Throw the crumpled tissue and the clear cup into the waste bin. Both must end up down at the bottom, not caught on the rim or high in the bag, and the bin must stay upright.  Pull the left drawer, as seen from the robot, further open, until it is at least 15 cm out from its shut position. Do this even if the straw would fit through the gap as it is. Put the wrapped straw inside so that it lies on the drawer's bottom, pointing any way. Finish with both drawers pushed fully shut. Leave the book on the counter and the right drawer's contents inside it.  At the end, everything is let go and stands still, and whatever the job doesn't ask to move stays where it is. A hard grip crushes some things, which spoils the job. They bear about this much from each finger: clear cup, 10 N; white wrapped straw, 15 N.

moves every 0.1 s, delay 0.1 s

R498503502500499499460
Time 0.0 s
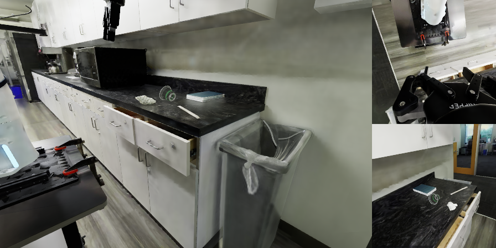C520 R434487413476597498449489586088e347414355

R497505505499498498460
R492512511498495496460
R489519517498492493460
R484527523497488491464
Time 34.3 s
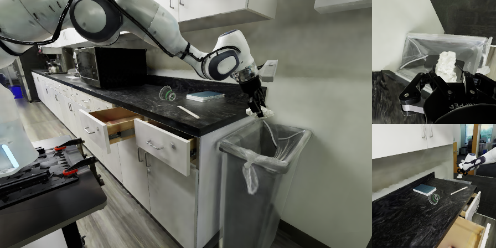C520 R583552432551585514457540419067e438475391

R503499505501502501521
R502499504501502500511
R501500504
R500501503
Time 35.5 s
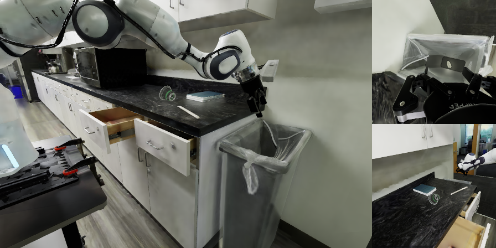C520 R584552433551585514455541420088e438478392

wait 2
R496499502500500501482
R493498504500500501482
R485497511500500502483
R478495517500501503494
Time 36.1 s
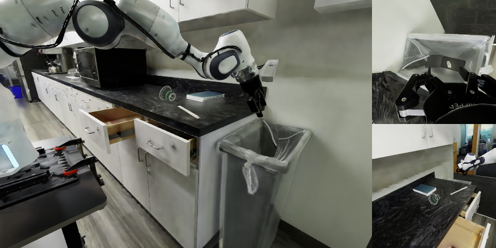C520 R583552434551585514455541420072e438477393

R468492524499501505500
R461489527499501506500
R457488528498501506500
R454488526498501507500
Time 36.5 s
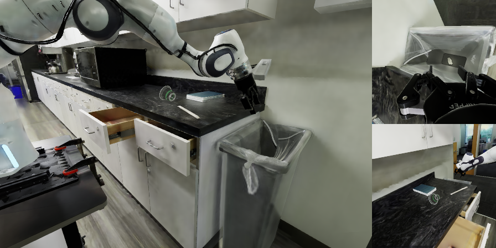C520 R576550444549586515453540421069e435472396

R452489524498502507500
R452489523498502507500
R452490522497501507500
R452490523497501507500
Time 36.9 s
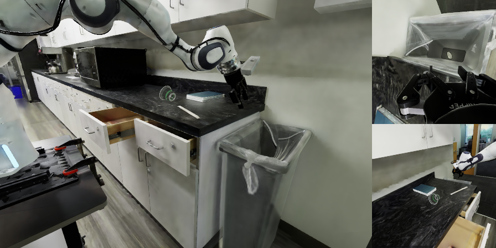C520 R566548454544589514450537422069e431464401

R452490523497501507500
R453490523498501507500
R453489523498501507500
R454489523498501506500
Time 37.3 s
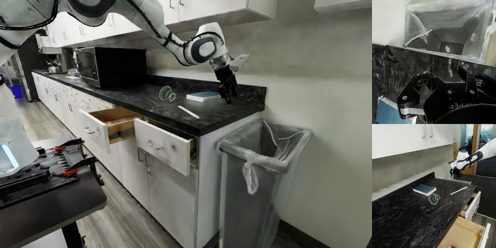C520 R554545464538592513446533422069e426458404

R454489524497501506500
R454490524497501506500
R455490524497501506500
R456490524498501506500
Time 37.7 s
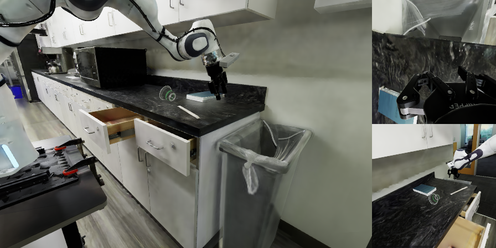C520 R543543474533594511443529423069e422454408

R456489524498501505500
R457489524498500505500
R456489525498500505500
R456489526498500506500
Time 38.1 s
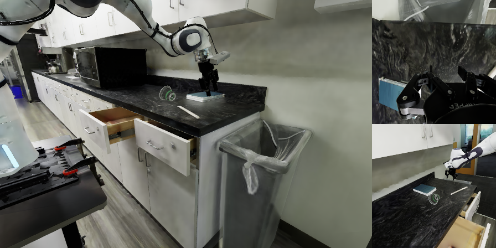C520 R532541483528596510441526424069e418451411

R457489526498500506500
R457489527498500506500
R458489529499500505500
R460489529499500505500
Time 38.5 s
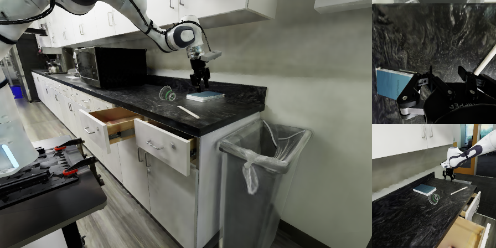C520 R522539491522597509438521424069e415449413

R461488530499500505500
R462488531499501505500
R463487531499501505500
R463488532499500505500
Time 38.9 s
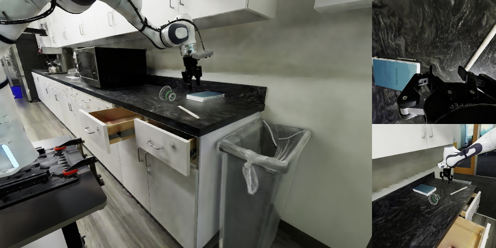C520 R509536501517598508436517425069e411448416

R463489533500500505500
R464490534500500505500
R465493535500500505500
R465495536500500506500
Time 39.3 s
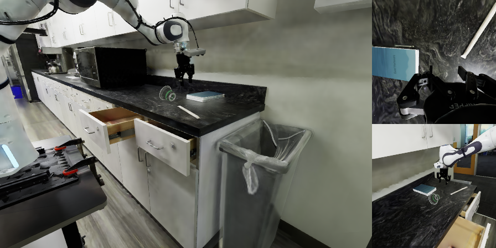C520 R498533510512599506434513426069e408448419

R466497537500500506500
R467500539501501506500
R467501540501501506500
R468501539502501506500
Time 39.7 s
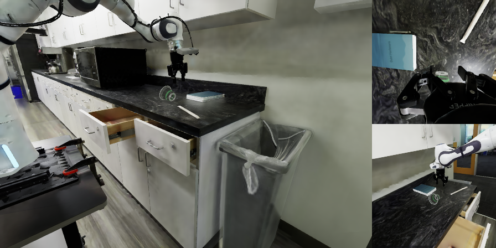C520 R488532518507600505433509426069e406450423

R478501531502500505500
R481500528502500504500
R484500524502500504500
R485500523502500504500
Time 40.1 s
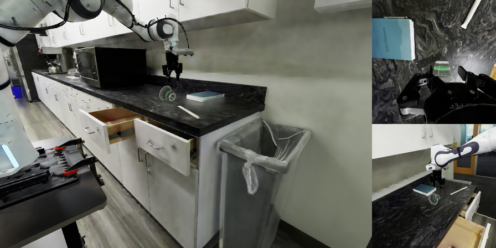C520 R479532526504600504432506427069e405454427

R486500522502500504500
R488500520502500504500
R490500518502500503500
R492500516502500503500
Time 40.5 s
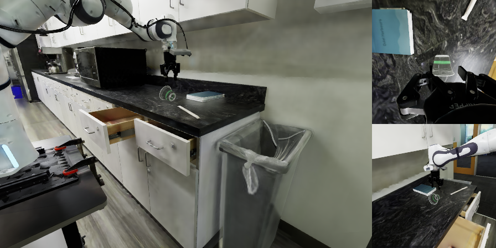C520 R475532530501600504431504427069e405458429

R492500515502500503500
R492500514502499503500
R494500512502499502500
R495500512502499502500
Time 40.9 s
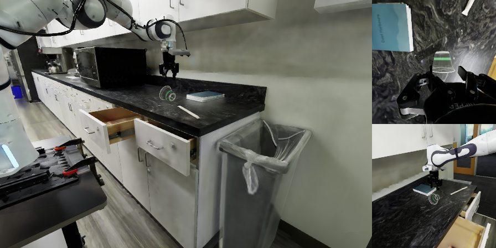C520 R474532532500600504431503428069e405460431

R495500511502500502500
R496500509502500502500
R497500508502499502500
R498500507502499502500
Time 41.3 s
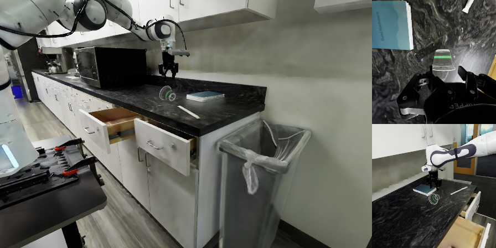C520 R473532533500600504431503428069e405461431

R498500507502499502500
R498500507502499502500
R499500505
R500501503
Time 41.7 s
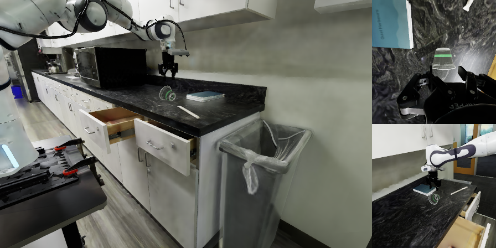C520 R472532535499600505431503428069e405463432

hold
hold
hold
hold
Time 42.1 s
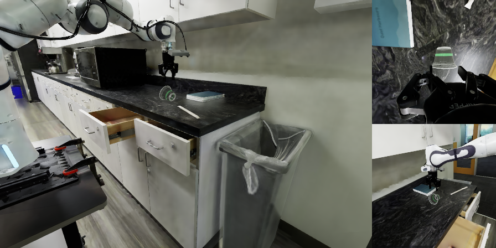C520 R472532535498600506431503428069e405464432

hold
hold
hold
hold
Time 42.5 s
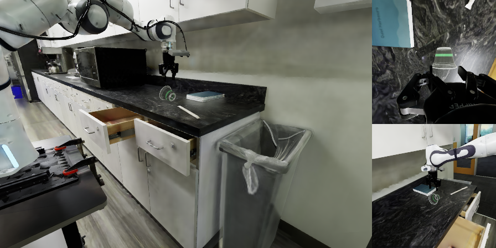C520 R472532535498600506431503427069e406464432

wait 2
R500505498
R501511496
R503522493498499499500
R505532490497499498500
R507539490497499497500
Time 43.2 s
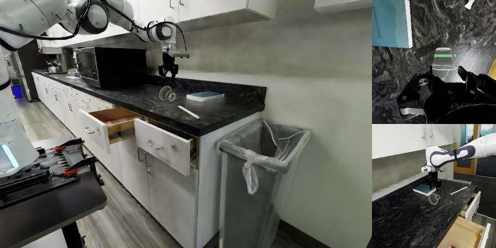C520 R472536534497600504432501427069e406464432

R509541489497499496500
R508534490497499495500
R508526492498499495500
R506516495498499495500
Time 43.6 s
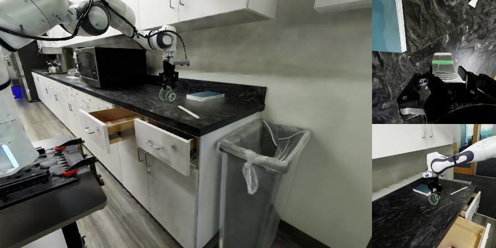C520 R472546532497600502432499426069e406465432

R506510497499499495500
R505508498499499495500
R505508499499499495500
R504508499499499496500
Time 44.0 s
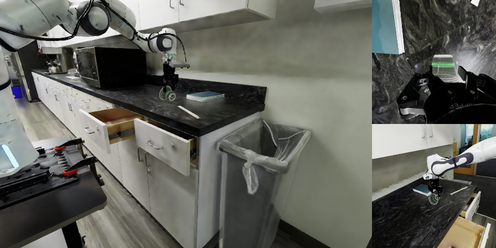C520 R472549532497600502432500426069e406465432

R503509499499499496500
R503509500499499496500
R503510501499499496500
R503510502499499495500
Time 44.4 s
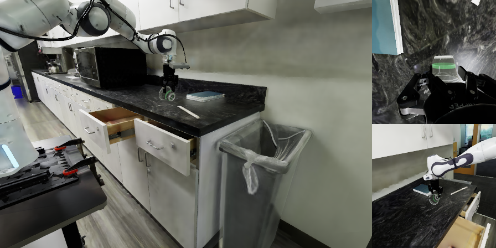C520 R472550531497600501433499426069e406466432

R502511502499499495500
R501513502500499495500
R501515503500500496500
R501516502499500496500
R500517502499500496500
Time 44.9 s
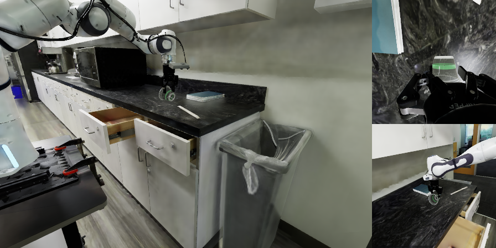C520 R472550532498600502433500426069e406465432

R500518502499500496500
R499520502499500496500
R499520502499500496500
R499520502499500496500
R499520502499500496500
R499520502499500496500
R499520502499500496500
R499519502499500496500
R499519502499500496500
R499519502499500496500
R499514502499500496500
R499509502499500496500
R500494501499500496500
R502478500499500496500
R507461496499500496500
R512445491499500497500
R513447489498500497500
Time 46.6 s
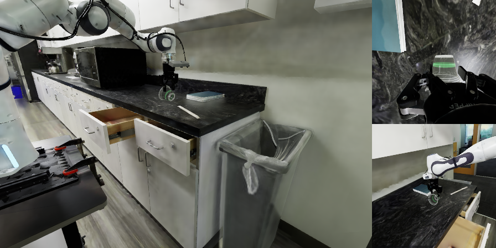C520 R473543533499600503433501426069e406464432

R513456488498500497500
R510475490498500497500
R507491493498500497500
R505499495498500498500
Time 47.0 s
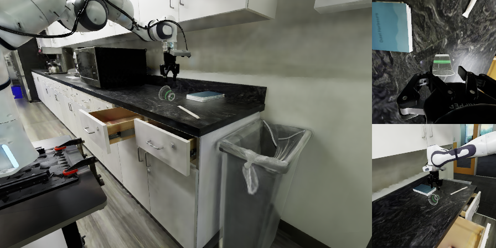C520 R475532531499600503433502426069e406462430

R504501495498500498500
R504501496498500498500
R505501496498500498500
R505501496498500498500
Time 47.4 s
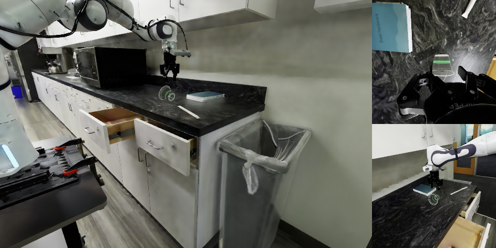C520 R475532530499600502433501426069e406461430

R504500497
R503500499
hold
hold
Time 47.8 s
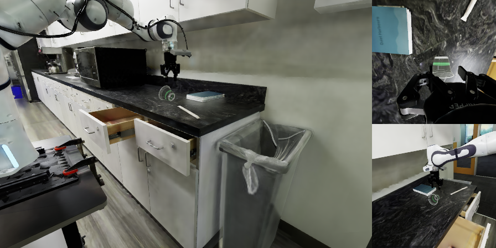C520 R476533529500600501433501426069e406461430

hold
hold
hold
hold
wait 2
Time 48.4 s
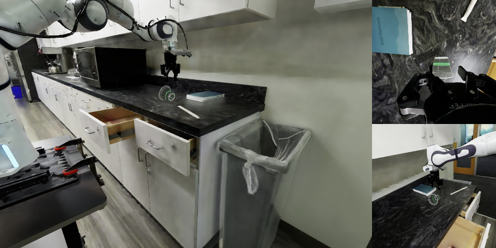C520 R476532529501600501433501426069e406462431

hold
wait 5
R498506501
R497512502
R494523503500499499500
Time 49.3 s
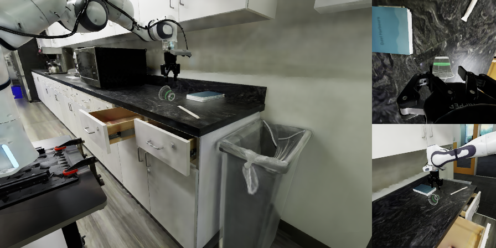C520 R476533530501600501433501426069e406462431

R493532505
R492538506
R492538505501499499500
R495528503
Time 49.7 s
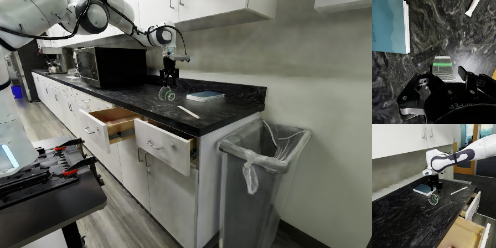C520 R474543531501600500434501425069e406464432

R496520501
R497513501
R497509501
R497507501
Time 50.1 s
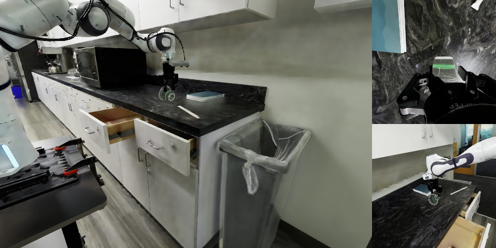C520 R473548532501600500435501424069e406466433

R497507501
R497508501
R497509501
R497509502
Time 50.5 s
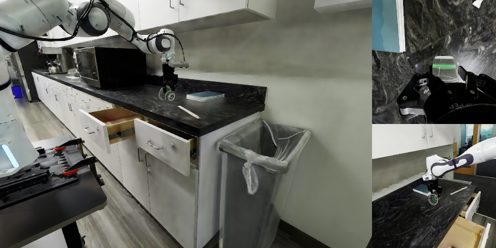C520 R472549532501600500435501424069e405466433

R497509502
R497509502
R497510502
R496512503
R496513503
R495515503
R495517503
R494518504
R494519504
R494521504
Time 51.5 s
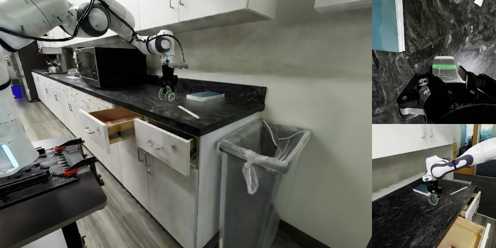C520 R472550533502600500435501424069e405466433

R494521504
R494520504
R494520504
R494520504
R494520504
R494520504
R494520504
R494520504
R494520504
R494520504
R493521504
R493522504
R493524504
R493525504
R493526504
R493527504
R493526504
R493526504
R493526504
R493526504
R493526504
R493526504
R493526504
R493526504
R493526504
R493526504
R493521504
R493516504
R494501503
R495487503
R499468499
R504450495
R506445491
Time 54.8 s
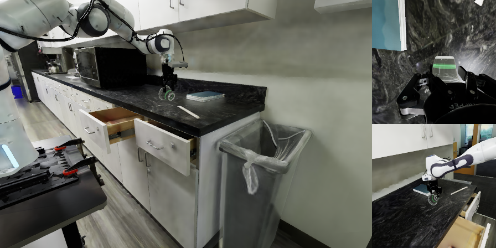C520 R472546534502600501435502424069e405465433

R507448489
R505466490
R503483492
R500495495
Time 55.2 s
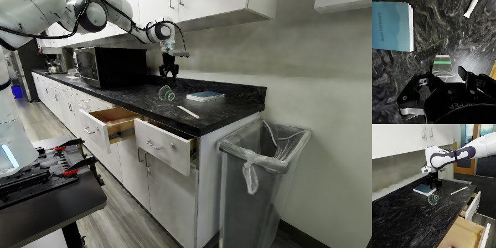C520 R475533532503600501434503425069e405462432

R499500496
R498500497
R499500497
R499500497
R498500497
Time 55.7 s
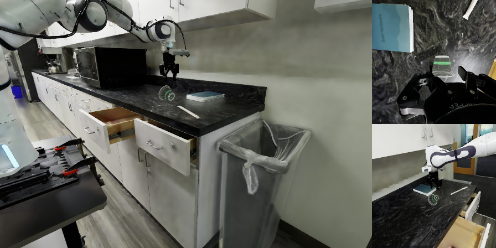C520 R475533531503600501434502425069e405462432

R497500498
R496500499
R496499500
R497498500
